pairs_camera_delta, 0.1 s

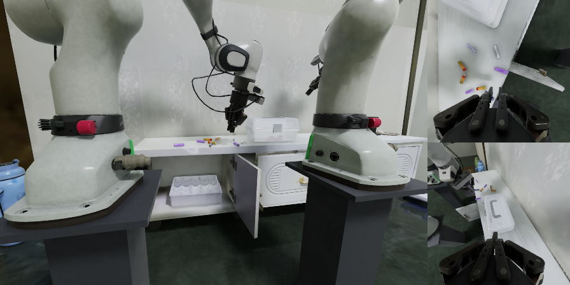R 504 -265 911, -61 76 22, 12 -19 97, 0. L 79 -62 788, -21 91 36, 52 42 -74, 19. Camera 498, 0 -98 -19

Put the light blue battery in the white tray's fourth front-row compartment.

R: position x=+0 y=+0 z=+0 rotation rx=+0.0 ry=+0.0 rz=+0.1 grip=-1 | L: position x=+11 y=-11 z=+49 rotation rx=-1.3 ry=-16.6 rz=-9.5 grip=+1
